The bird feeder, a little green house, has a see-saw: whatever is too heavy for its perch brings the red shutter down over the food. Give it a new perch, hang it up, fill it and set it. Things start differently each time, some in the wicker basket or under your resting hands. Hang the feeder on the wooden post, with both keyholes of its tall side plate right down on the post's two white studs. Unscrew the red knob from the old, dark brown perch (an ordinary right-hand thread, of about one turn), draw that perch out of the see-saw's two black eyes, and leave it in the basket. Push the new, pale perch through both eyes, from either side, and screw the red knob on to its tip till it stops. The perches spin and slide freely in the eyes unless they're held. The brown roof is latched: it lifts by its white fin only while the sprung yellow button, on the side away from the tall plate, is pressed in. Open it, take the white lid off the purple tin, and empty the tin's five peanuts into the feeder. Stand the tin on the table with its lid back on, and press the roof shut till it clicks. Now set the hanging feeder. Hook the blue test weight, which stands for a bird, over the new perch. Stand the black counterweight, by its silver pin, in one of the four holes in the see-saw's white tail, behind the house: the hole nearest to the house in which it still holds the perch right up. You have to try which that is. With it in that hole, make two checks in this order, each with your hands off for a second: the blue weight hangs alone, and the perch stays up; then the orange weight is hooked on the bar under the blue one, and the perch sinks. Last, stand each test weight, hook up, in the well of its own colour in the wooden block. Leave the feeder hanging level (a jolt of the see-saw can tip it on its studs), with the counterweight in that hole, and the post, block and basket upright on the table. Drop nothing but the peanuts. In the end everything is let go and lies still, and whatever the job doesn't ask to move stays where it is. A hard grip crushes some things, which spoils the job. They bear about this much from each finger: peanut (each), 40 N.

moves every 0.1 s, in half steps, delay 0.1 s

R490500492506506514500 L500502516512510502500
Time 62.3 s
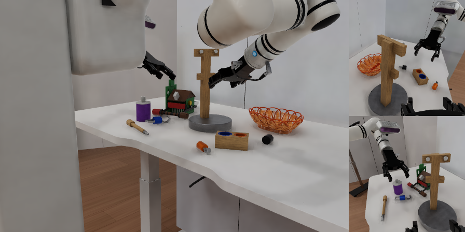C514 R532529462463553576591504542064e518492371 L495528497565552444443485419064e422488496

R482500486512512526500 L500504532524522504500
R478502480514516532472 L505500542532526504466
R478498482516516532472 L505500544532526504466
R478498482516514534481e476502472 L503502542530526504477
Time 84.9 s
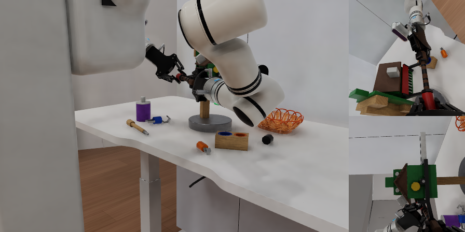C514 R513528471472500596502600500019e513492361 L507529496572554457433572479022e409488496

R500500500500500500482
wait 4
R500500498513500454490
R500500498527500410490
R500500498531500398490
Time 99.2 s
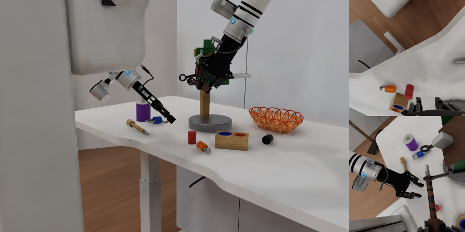C514 R519530447453587516586542527019e555458381 L498555470571570488490526596032e388492467

R521502428 L470498528482470514500
R535514454502498492490 L472498524482468514500
R552528479502496484490 L474498524482468514500
R558532499504494482490e496508496 L474498524482468514500e504502502
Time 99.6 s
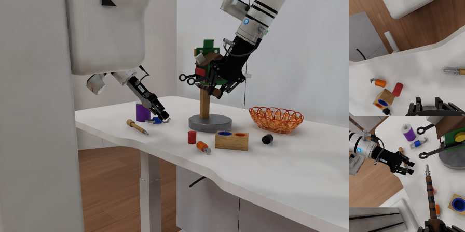C514 R526533438457589517588537529019e555457372 L492554475565576494466536587032e388492462

R558530499504494482490e496510498 L472498526482470514500e502500516
R554524509504494480490 L470498528484472514500
R554520519506494480490 L472498528484470514500
R552514531506492480490 L476496524482470514500e510504522
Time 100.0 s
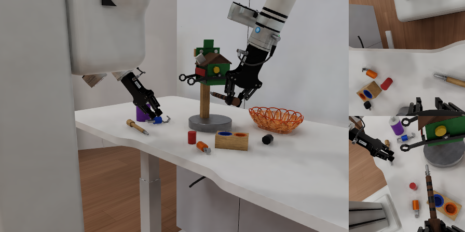C514 R538538440469593518591524534019e555457373 L486554481558582498443542571032e390493463

R552510537504492480490 L474498524482470514500e508502536
R551506543506492478490 L474498530486472514500
R551506541506492478490 L474500528484470514500
R550508539504492480490 L476498524482470514500e514502536
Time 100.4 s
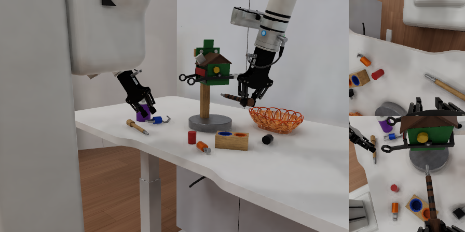C514 R549540447482596520591508540019e555457378 L480554486549587499425543550032e392493467

R553508541504492480490 L476498522482470514500e509498548
R551508541506492478490 L472500528484472514500
R551506541506492478490 L472502528484472514500
R551508541504490480490 L474504524482470514500
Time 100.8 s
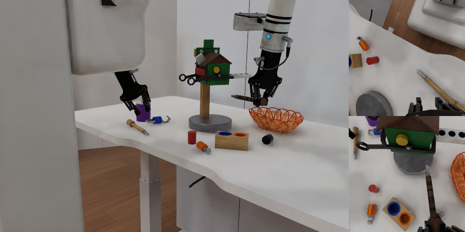C514 R559541456496597523589493545019e555456384 L475554491541591497412540526032e395494474

R553508543504492480490 L478502522482470514500e513494544
R549508541506492480490 L478502522482470514500e511490548
R549508541506492478490 L474502528486472516500
R551510541504492478490 L478504524488470518500
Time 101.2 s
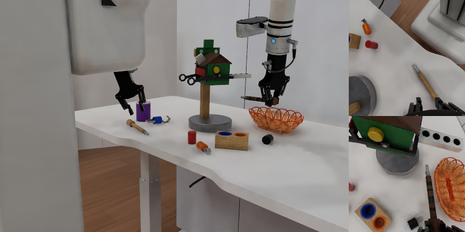C514 R570543464509596526585479549019e555456390 L470555496532595494405532500032e399493480

R549512543504490478490 L484502520490472518500
R547512543506492480490 L490502516494472520500e532494536
R547514543506492480490 L492504514496472522500e536492538
R545514543504492480490 L494504516500476524500
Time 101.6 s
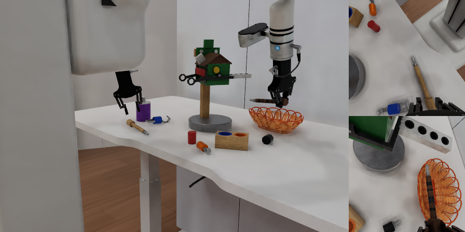C514 R580545473521593531578465552019e553458396 L467556499519598493404517477032e405493485

R538512540504492482490 L498502514502478522500
R526508530504494486490 L504500506502484514500
R522508522502496490490 L502502504502488512500e524490526
R520506520502496492490 L500502504502488512500e520486530
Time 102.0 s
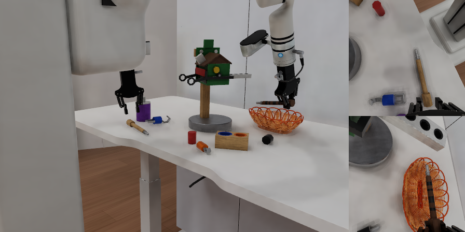C514 R586547478529590533572457554019e551459400 L466557500508600496406506465032e412492489

R518504518502496492490 L500500508502492510500
R514504514500496492490 L500500506502492508500
R510504512500498494490 L500500504502494508500
R508502510 L502500502500496506500e510488522
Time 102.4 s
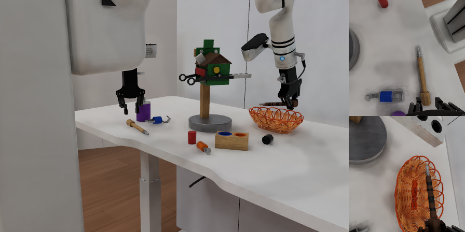C514 R590548482533588535568452555019e549460403 L466557501501600497409500459032e416490493

R508504508502498496490 L502500502500494504500e506486524
R504502506 L500498508
L498502506502490510500
L498508506502484518500
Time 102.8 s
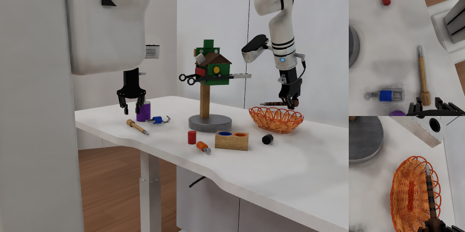C514 R591548483534587536567451556019e549460404 L466558502498600497411497455032e418489496

L504506506502484516500
L506502504502490508500e522486516
Le506488516
L500498504
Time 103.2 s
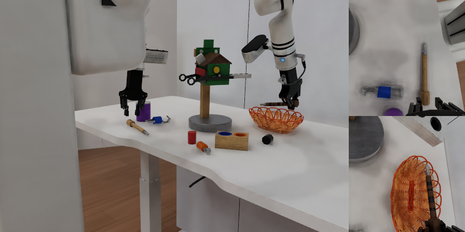C514 R591548483534587536567451556019e548461404 L466559502490599497415490448032e423487497

hold
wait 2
R502516502500498500490 L498508500506502490500
R504530504500494500490 L494516496512502482500
R502524502 L486516496508498488500
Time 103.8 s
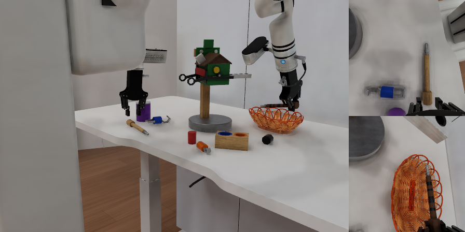C514 R591551483533587536565451558019e548462405 L466560502496600502414498449032e420488497

R500516502 L490520498
R500516502 L498522502
R498516502 L496522500e494496508
R498512504 L498518500e494494510
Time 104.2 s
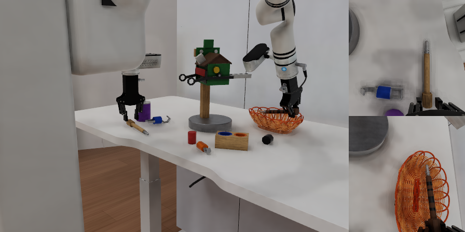C514 R591555483533587537565451558019e546463406 L465564502498600503415500448032e415489495

R500510504 L498514504
R500508504 L500510502
R500506504 L500510500
R500506504 L500512500
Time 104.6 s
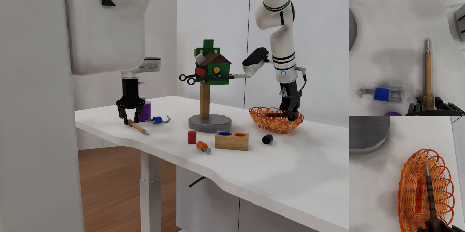C514 R591557483533587537565451558019e545464407 L465566502498600503415500448032e415489495

R500506504 L498514498
R498502504 L498508498
R498498504 L498504498500500500468e498494508
R500498504 L498502498500500500468e498494510
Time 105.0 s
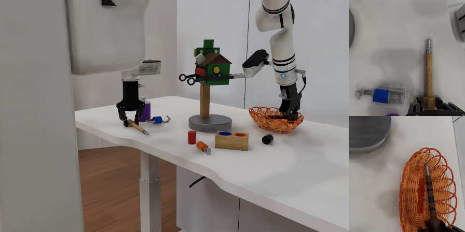C514 R591558483533587537565451557019e544465408 L465568502498600503415500448021e414489495

L500500502500500500479
L502500502500500500481
R500496504 L502500502500500500481
L500500500500502500481
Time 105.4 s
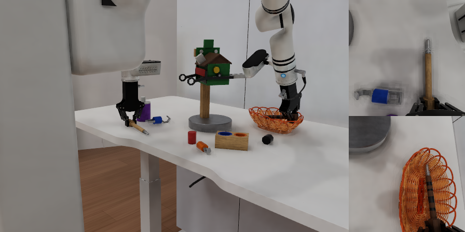C514 R591558483533587537565451557019e544465408 L465568502498600503415500448020e414488496

hold
hold
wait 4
R500500500500500500514 L500484500
R500500500500500500510 L500470500
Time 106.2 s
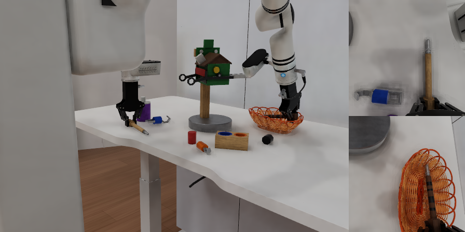C514 R591558483533587537565451557020e544465408 L465567502498600503414500449020e414488497

R500500500500500500507 L500462502
L500462502
R496472494 L512462512502500496490
R490444488 L522462524502502492490
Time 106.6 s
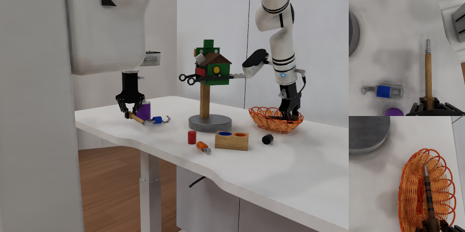C514 R591557484533587537566451557028e545464407 L465560502499600503414501449020e415487499

R480446472494494500505 L524462530500502492490
R464462460488490502505 L524462530500502492490
R452470461486490504500 L524462530500504492490
R452470461488490506500 L524462530500504492490
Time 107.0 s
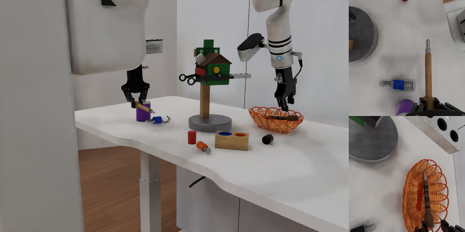C514 R583546479529589534563455563032e551459399 L471552508506600503413506451020e416483503

R450478463488490506500 L524462530500502492490
R450484465488490506500 L524462528500502492490
R444494471488488506500 L524462528502504490490
R446502471488490506500 L524462530502504490490
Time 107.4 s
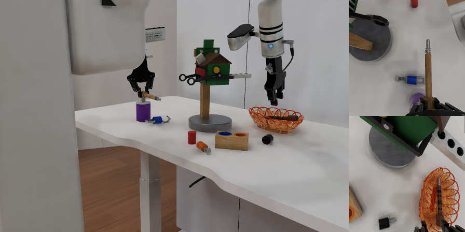C514 R573542473523593530560462570032e554456396 L476545513511599503413511452020e417480506

R442510473488490506500 L526460530500502492490
R440514477488488504500 L528460530500502492490
R438516477488488504500 L526460528500504490490
R438516477490488506500 L524462528500504490490
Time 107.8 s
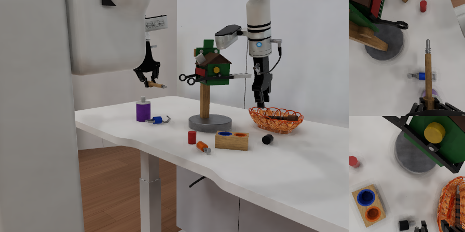C514 R560544467517596523555471578032e554455396 L482536519519598502412518455020e419476510

R440516477490488506500 L528466528502506492490
R438518477488490506500 L534470524504508494490
R436518479488490506500 L542476517508512496490
R436516483490488506500 L548480515510516498490
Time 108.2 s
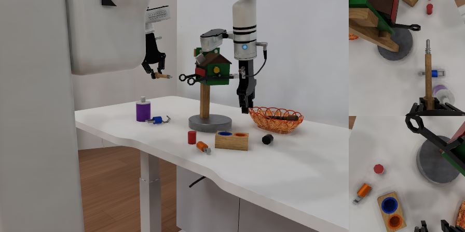C514 R548547463512598517550479584032e552457399 L488530524524597504411523461020e422472513

R438516483490488506500 L552486511512518500490
R438518485490490506500 L552488509514520502490
R436518489490490506500 L534492504508512502490
R434520489490490504500e484506532 L514496500
